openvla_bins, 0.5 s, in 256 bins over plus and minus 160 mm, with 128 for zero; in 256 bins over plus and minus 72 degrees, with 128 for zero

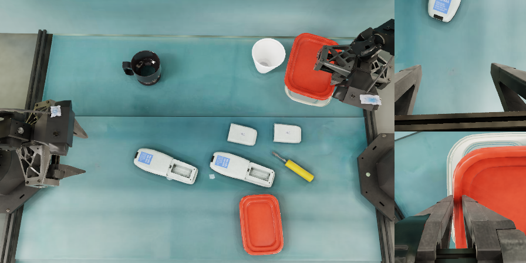R 325 -115 822, -5 27 96, -96 -29 3, 8. L -230 44 695, 46 25 85, 2 96 -29, 66. Camera 835, 0 -29 -96

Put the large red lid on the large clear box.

129 131 135 128 128 128 0 128 128 128 128 128 128 253
